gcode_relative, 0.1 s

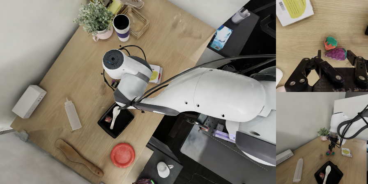R 682 113 86, 1 1 -100, -2 100 1, 68. Camera 537 194 902, 4 -7 -100, -86 -51 0

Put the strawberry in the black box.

G91 G1 X0.1 Y-0.3 Z-0.4 A0.0 B0.0 C0.0 S68.5
